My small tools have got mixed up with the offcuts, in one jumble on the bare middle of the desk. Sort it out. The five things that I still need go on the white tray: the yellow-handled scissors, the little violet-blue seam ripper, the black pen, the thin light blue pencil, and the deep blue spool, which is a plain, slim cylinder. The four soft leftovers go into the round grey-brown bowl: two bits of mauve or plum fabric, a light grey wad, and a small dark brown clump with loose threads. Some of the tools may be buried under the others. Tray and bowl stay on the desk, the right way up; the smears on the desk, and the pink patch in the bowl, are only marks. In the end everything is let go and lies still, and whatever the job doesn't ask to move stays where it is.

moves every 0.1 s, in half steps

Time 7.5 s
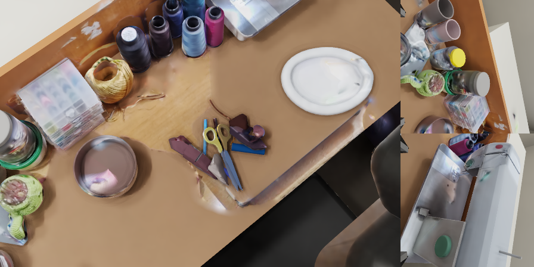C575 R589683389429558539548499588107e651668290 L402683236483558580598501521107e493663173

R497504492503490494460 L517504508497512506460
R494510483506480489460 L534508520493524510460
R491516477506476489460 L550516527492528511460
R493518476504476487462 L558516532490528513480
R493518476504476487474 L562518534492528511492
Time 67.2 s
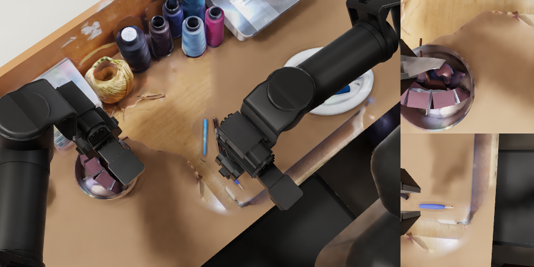C575 R519726291498600500426499433024e591659338 L453718300501600500428500431013e453636229

R497502492500504497500 L494500500
R499502493500506497500 L493500501501498501490
R500500497 L494500503
Re490490507
Re490490507
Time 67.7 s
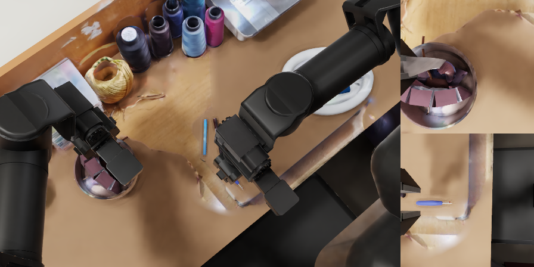C575 R519727290500600500423500436024e589659337 L452718300500600500429500430013e453636229

hold
hold
hold
R500518497 L500510497
R497536497500502500500 L501518496
R500554497 L501526496
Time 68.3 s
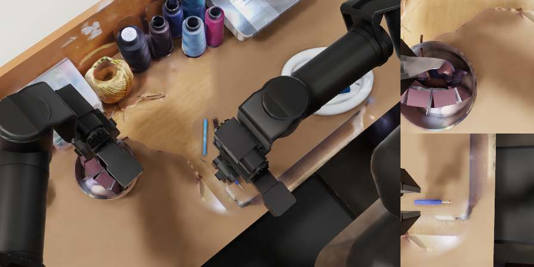C575 R518731290499600500423499436024e589659336 L452720300500600501429500430013e453636229

R501564496 L503530497
R504556499 L504528499
R504542499 L504522499
R501522501501502499476 L503512500500500500515
R503508500501502499476 L501506499500500500515
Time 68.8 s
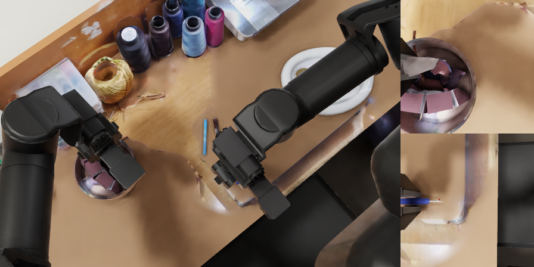C575 R518741290500600500423500437011e588662334 L452725300500600501429501430020e454638230

R501502499500500500487 L501502499499500499512
R501500499500500500492
R503488500500500500492 L503498500
R503476500500500500492 L503492500
R501466504 L501488501
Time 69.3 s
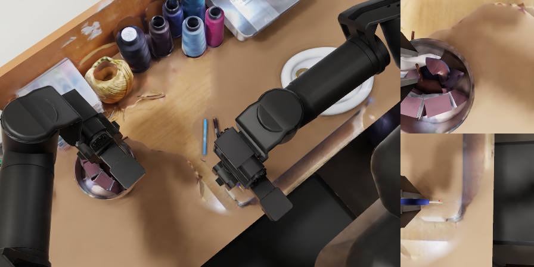C575 R518738289499600500423499436009e588661334 L452725300501600500429501430027e454638230

R499462507 L499488501
R499466507 L497490500
R500476506 L499490501
R500480506 L499490501
R500482506 L499492501
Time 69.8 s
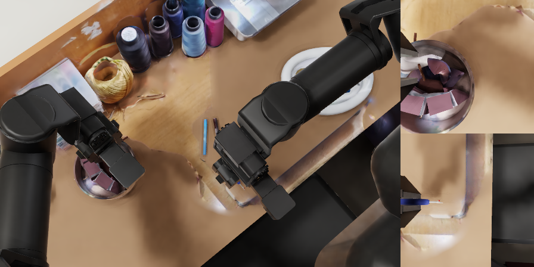C575 R518732289499600500423499436009e589660336 L453723299501600500429500430027e454637229

R500484506 L497492500
R501486507 L499492501
R501486507 L497492503
R500486506 L497492503
R500486506 L499492501
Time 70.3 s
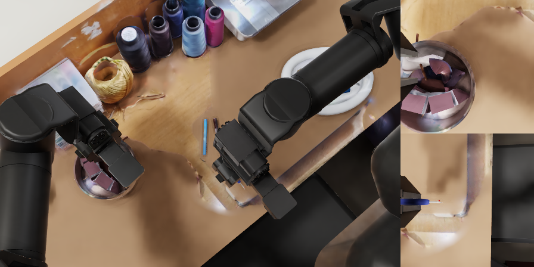C575 R518729289499600500423499436009e589659336 L452722300501600500429500430027e453637229

R501492507e493488510 L499494501
R501496507e493488510
R501498504
hold
hold
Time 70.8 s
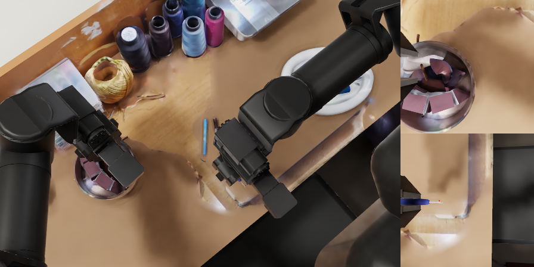C575 R518728289499600501423500437009e588658338 L452721300501600500429500430027e453637229

hold
hold
R510500516500490500492 L499498499500500500540
R523500531500480500492 L499498496500500500540
R534500548501478499492 L497496494500500500529
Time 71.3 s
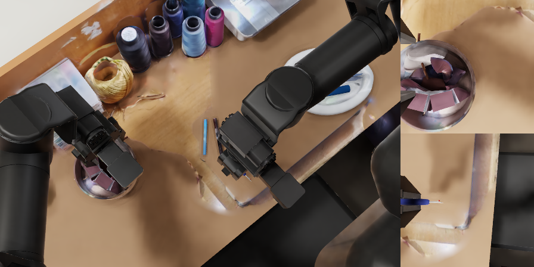C575 R522728293500600500429500430009e591655341 L452721299501600500429500430062e453636228

R540500554500476500492 L499496496500500500511
R543500559501476501492 L497494494
R543498559503478500492 L497494494
R543498556501478499492 L497494494
R541498558500476500492 L499494493
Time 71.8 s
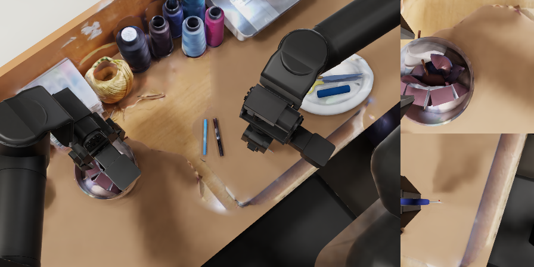C575 R532728306500600500444500417009e598647349 L451720298501600500429500430069e453636227

R543500559501476501492 L499492493
R541500561503478500492 L499492493
R543498556501478499492 L496492493
R543498559501476499492 L496492493
R543500562503476500492e534480511 L497492492
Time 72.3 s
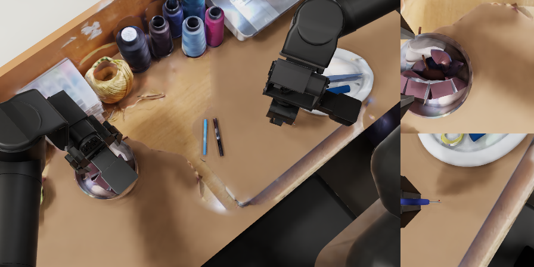C575 R544728321500600500467500406009e607638355 L450718296501600500429500430069e452635225

R541500561501478501492e535484507 L497492492
R541500555500480500492 L496492490
R541498558501478499492 L497490492
R540496559501478501492 L497490492
R538496561501478501492 L497492492
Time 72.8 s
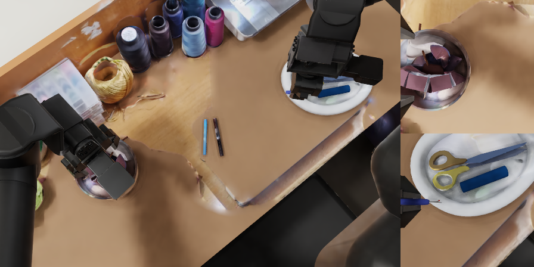C575 R555728334499600500486500401009e615634357 L449716294501600500429500430069e451634223

R540496556500478500492 L496492493
R540496556500478500492 L496492493
R541496558503476500492 L497492494
R541496555503476500492 L499494493
R543502551500478500492 L499494493
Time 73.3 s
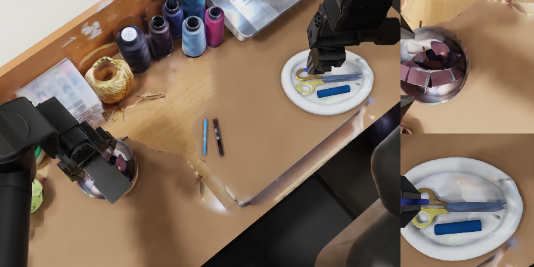C575 R566728350499600500510500400009e624627358 L448714292501600500429500430069e451633220

R544504552500478500492 L499494493
R534526539501484499492 L499494496
R526546528501492499492 L499494496
R516548510 L499496496
R510540501 L499496496
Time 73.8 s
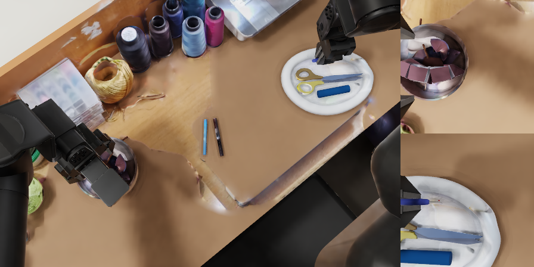C575 R573736358499600500520500402009e627626357 L448713291501600500429500430069e450632219

R501522499500500500514
R503508500500500500509
R501502501500500500506
hold
R501486501
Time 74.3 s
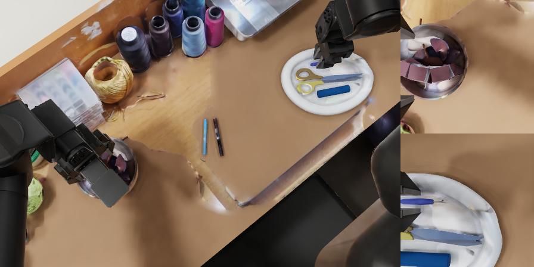C575 R573737358499600500520500402017e627627357 L448712290501600500429500430069e450632219

R501470501
R490454496500510500507
R479446493501520501507
R456464490504528501505
R445486479504534501500
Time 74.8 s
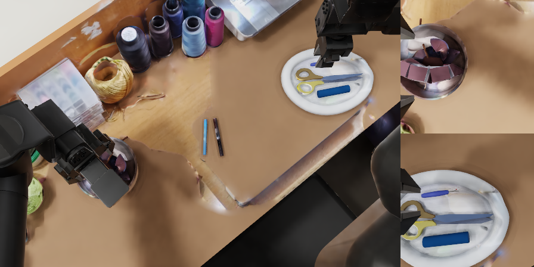C575 R568728354500600499503499400023e626626357 L448712290501600500429500430069e450632219

R441500472501536501500
R443502472501536501500
R443504472503538500500
R445504470501538499500
R445504470503536500500
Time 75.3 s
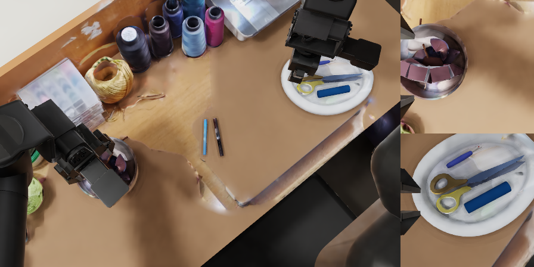C575 R553728345499600499468499405023e617634356 L448712290501600500429500430069e450632219

R446504469503536500500
R449504466501536499500e479538485
R448504468501538499500e479540482
R446504463500538500500
R448504465501536499500
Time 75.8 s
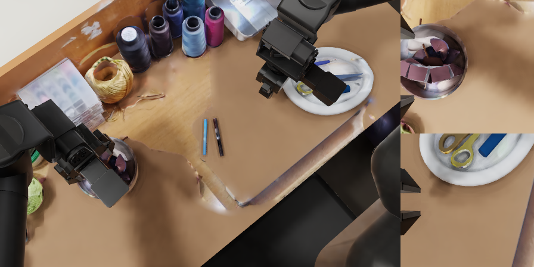C575 R539729336499600500437500422023e611642353 L448712290501600500429500430069e450632219

R448502465501536499500
R448502462500536500500
R448502462500536500500
R449502461499536499500
R448502459499536499500
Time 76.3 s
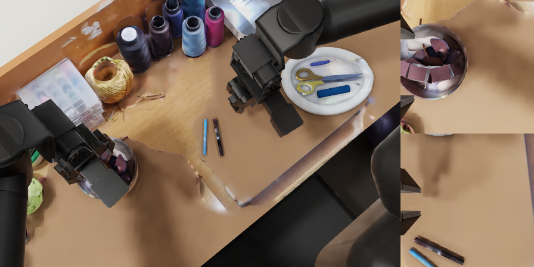C575 R524729327499600500414499449023e603650347 L448712290501600500429500430069e450632219

R448502462500538497500
R448502462500538497500e463544458
R452502463500534500500e464540456
R473502473499520499500
R480502480500518497500
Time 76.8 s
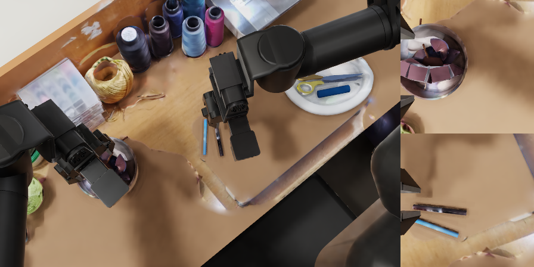C575 R512730319499600501403499474023e595659339 L448712290501600500429500430069e450632219

R473500485500522497500
R474500477499518499500
R482500485500516497500
R494502492500508497500
R493500493500508497500
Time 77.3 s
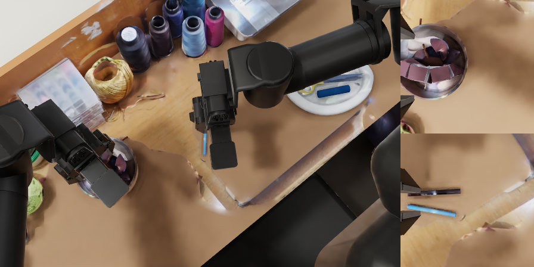C575 R507730315499600500401499488023e590661335 L448712290501600500429500430069e450632219

R491500494500512497500e484496499
R491500492499512499500e483494500
R491500494501510499500
R490500493500508500500
R490500493500508500500
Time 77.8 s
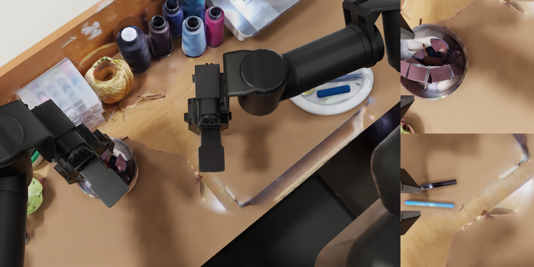C575 R504730314499600500400499497023e587661334 L448712290501600500429500430069e450632219

R494502494501510499500
R496500493500506500500
Re494492506
Re494492509
R499498504
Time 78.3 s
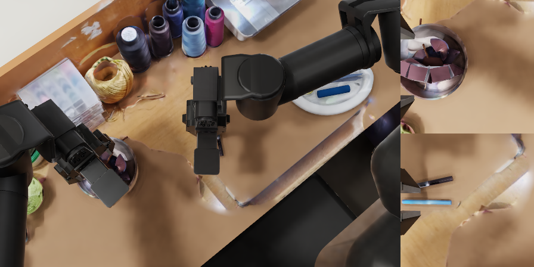C575 R504730312500600500400500501023e586661334 L448712290501600500429500430069e450632219

hold
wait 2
R499512501
R499526501500502500500
R501540499
R503548497
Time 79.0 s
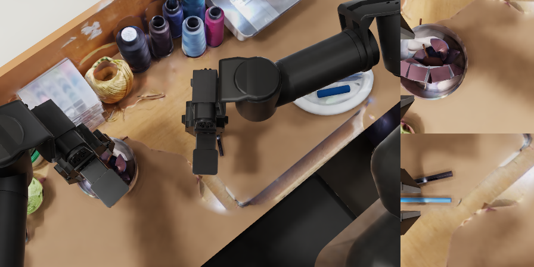C575 R503736313499600501400499502023e585662332 L448712290501600500429500430069e450632219

R503542497
R504534496
R501518496499500499477
R503506497500500497477
R501500499500500500487
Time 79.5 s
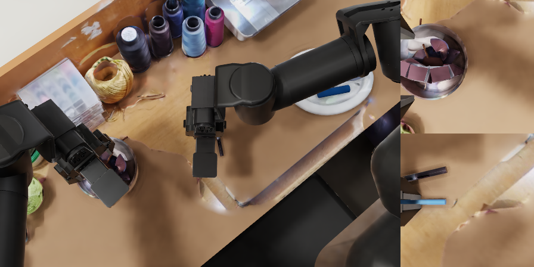C575 R503741313500600500400500502006e585663330 L448712290501600500429500430069e450632219

R503500500500500500495
R503486500500500500495
R501470499500500500495
R504450501500506497495
R506438506500512497495
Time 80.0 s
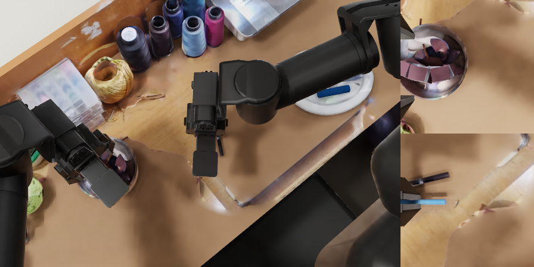C575 R504734313500600500400500505006e586662332 L448712290501600500429500430069e450632219

R524448515500520500495
R545464525500526500495e540490528
R562484528499528499495e550494527
R564494529500526497495
R568500528499528496495
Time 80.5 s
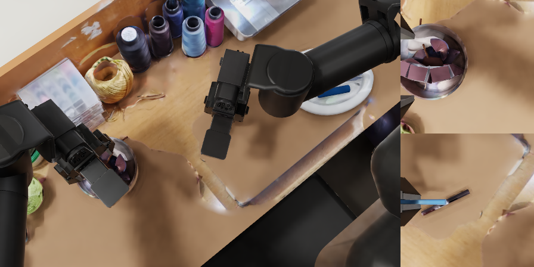C575 R515728320499600501404499528006e597661337 L448712290501600500429500430069e450632219

R567500527497528497495
R567500527499528499495
R565500528499530499495
R564500527497530497495
R564500527499528499495e548488511
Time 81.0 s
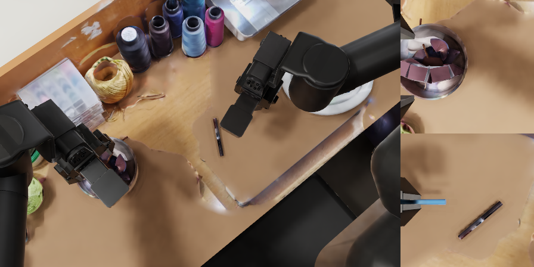C575 R532728328500600501415499553006e611661338 L448712290501600500429500430069e450632219

R565500528499528499495e550486510
R562500531500528500495
R561500529500528500495
R562500528499528499495
R561500529500530500495
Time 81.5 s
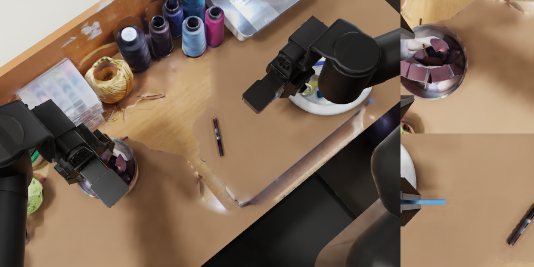C575 R546728335501600500430500571006e623659339 L448712290501600500429500430069e450632219

R560500531500530500495
R561500527499528499495
R561498529500530500495
R562500531500530500495
R562500531500528500495
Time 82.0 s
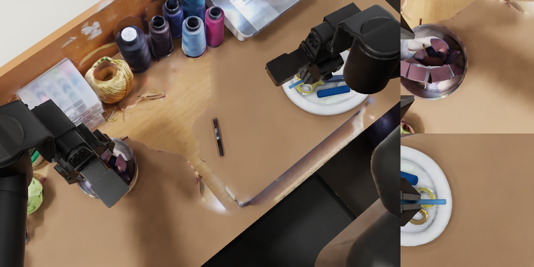C575 R562728343501600500451500587006e635656336 L448712290501600500429500430069e450632219

R561500532500530500495e551498469
R562500531500530500495e548500466
R567506524497530500495
R562508528497530500495
R548526522500520500495
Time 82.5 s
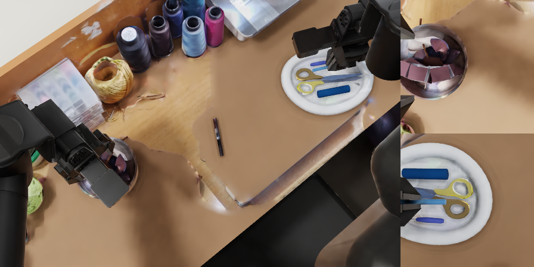C575 R578729352500600500477500597006e647656328 L448712290501600500429500430069e450632219

R535546518501510499495
R520548503
R507538501e497524472
R500520500499502501514e497518477
R503508492494502500510
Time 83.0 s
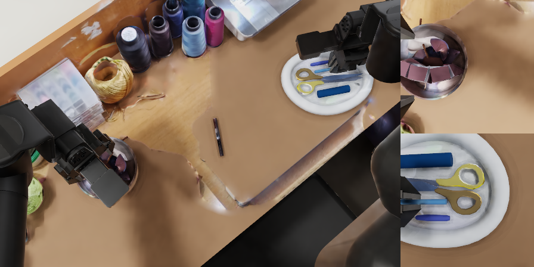C575 R581738354500600501480499598011e648659323 L448712290501600500429500430069e450632219

R501500496497500500507
R501500496
R501484496
R501468496
R490452493500490500510
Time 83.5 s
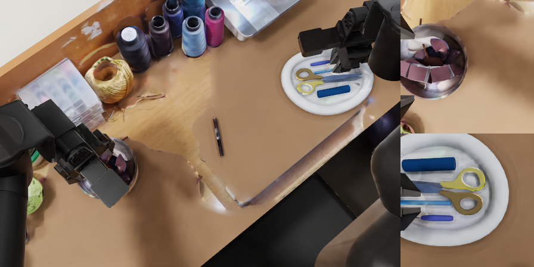C575 R581734354500600500479500598016e648658324 L448712290501600500429500430069e450632219

R479446487500480500510
R457468475500470500506e486498517
R443490466500464500500e472514511
R439502456496464499500
R439500462499464499500
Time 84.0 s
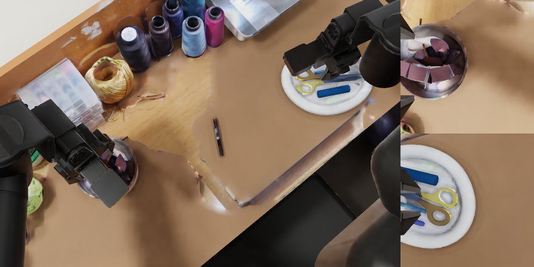C575 R571728348500600501456499590023e645657328 L448712290501600500429500430069e450632219

R439502462500464500500
R440504461497464500500
R439502462499464499500
R439500465499464499500
R439502462499462499500
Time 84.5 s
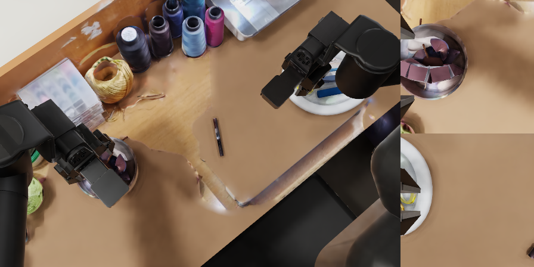C575 R553729337500600501426499568023e633661332 L448712290501600500429500430069e450632219

R442502465500464500500
R442502462499464499500
R440502463500464497500e445502519
R439500465501464499500e443498520
R440500466500464500500
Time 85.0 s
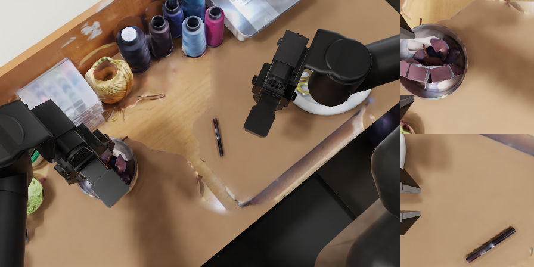C575 R537729328500600501408500540023e619663335 L448712290501600500429500430069e450632219

R440502466500464500500
R439502468500464500500
R439500465500464500500
R443500469501466499500
R465500482501480499500
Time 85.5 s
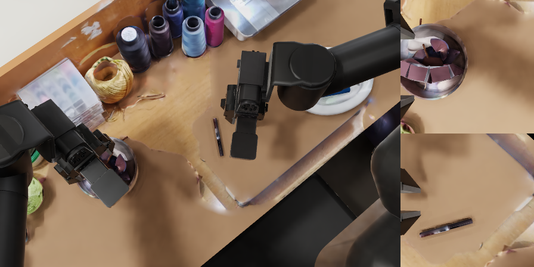C575 R522730319500600500401500510023e605663336 L448712290501600500429500430069e450632219

R472500486500484500500
R470502482500480500500e462486510
R467502482500482500500e459484513
R470500490503484500500
R483500494501490501500
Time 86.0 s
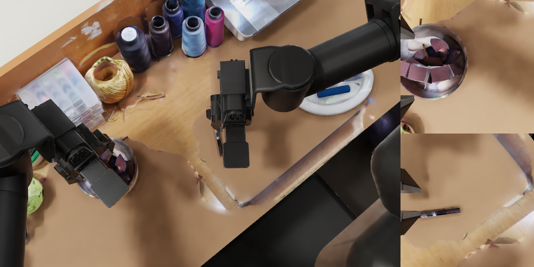C575 R516730315500600500400500496023e597661337 L448712290501600500429500430069e450632219

R487500493500492500500
R487502493500490500500
R484500493501488501500
R487500496501490501500
R489500494499492501500
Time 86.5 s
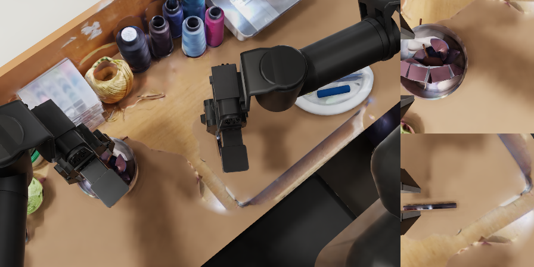C575 R513730314500600501401501488023e594660337 L448712290501600500429500430069e450632219

R489500494499492501500
R489502494500490500500e483486509
R490500496500492500500e484486510
R493500501
R497500500
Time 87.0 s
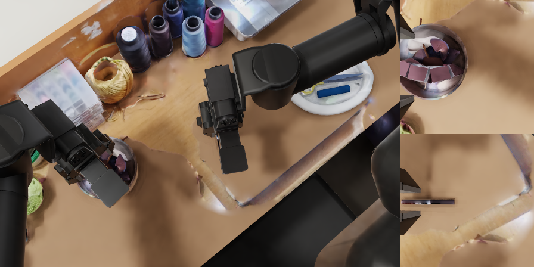C575 R511730313501600500402501482023e591658338 L448712290501600500429500430069e450632219

hold
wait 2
R499514499
R500526500
R503540500
R504548499
